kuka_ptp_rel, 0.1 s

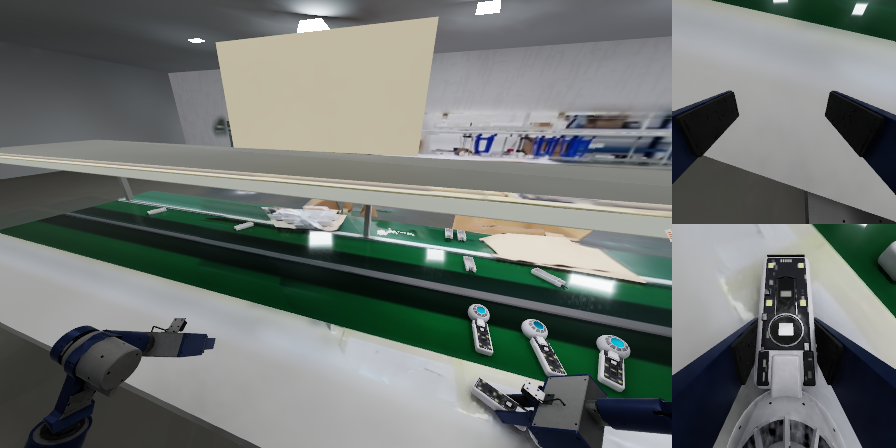R joints -106 61 134 -123 69 102 -46, 430 -414 21, 44 37 -82, 65 -76 1, 44. L joints -97 -86 113 -139 9 109 -19, 520 380 102, 62 0 -79, 0 -100 0, 86. Torso joints 454. Base. Camera 110 -8 648, 91 2 -42, 2 -100 0

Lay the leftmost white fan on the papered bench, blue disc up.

R: PTP_REL {A1 -0.15, A2 0.12, A3 -0.17, A4 0.19, A5 -0.19, A6 -0.33, A7 -0.27}
R: GRIP(0.0)
